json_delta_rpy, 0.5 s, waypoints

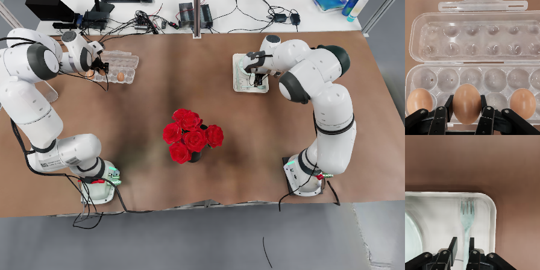R 530 -353 38, 0 0 -100, -100 8 0, 23. L 620 579 79, 24 -3 -97, -11 -99 0, 43. Camera -301 24 1160, 40 -3 -91, -4 -100 1

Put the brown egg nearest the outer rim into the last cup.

{"right": {"position": {"x": 57.5, "y": -0.6, "z": 40.2}, "rotation": {"roll": 0.3, "pitch": 0.4, "yaw": 4.4}}, "left": {"position": {"x": -12.3, "y": -2.2, "z": -16.7}, "rotation": {"roll": -0.9, "pitch": -3.9, "yaw": -0.4}, "grip": 0.48}}
